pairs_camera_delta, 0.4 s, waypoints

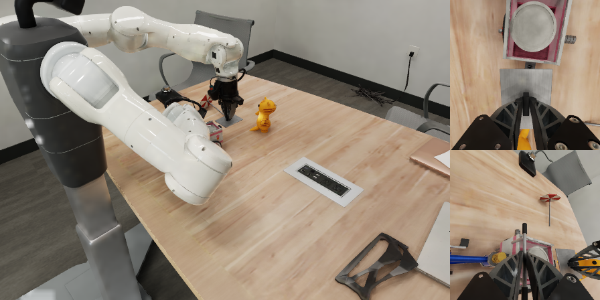R -100 -72 1193, 7 1 100, 64 -77 -4, 5. L 16 -126 1264, 2 80 59, -64 -44 63, 8. Camera 752, 0 -81 -58

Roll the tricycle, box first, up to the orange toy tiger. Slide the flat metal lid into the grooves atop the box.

R: position x=+1 y=+2 z=+0 rotation rx=-0.3 ry=+0.1 rz=+0.1 grip=-5 | L: position x=+0 y=+2 z=+0 rotation rx=-0.5 ry=-0.1 rz=-0.1 grip=-8
